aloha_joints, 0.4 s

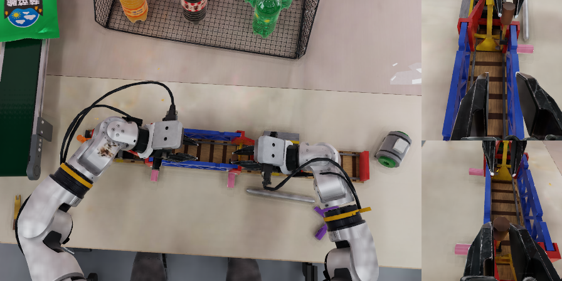R joints -40 -50 26 13 30 6 72, 306 -78 103, 7 88 -48, 100 -5 6, 13. L joints -64 48 -54 15 -42 17 -61, 317 15 103, -2 -83 -56, -100 2 0, 23. Camera 139 -29 850, 26 1 -97, 3 -100 0
[-1.117, 0.844, -0.937, 0.269, -0.725, 0.301, -1.069, 0.29, -0.693, -0.880, 0.457, 0.228, 0.530, 0.096, 1.265, 0.16]

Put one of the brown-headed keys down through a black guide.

[-1.117, 0.844, -0.937, 0.269, -0.725, 0.301, -1.069, 0.30, -0.689, -0.872, 0.510, 0.277, 0.535, 0.032, 1.239, 0.00]
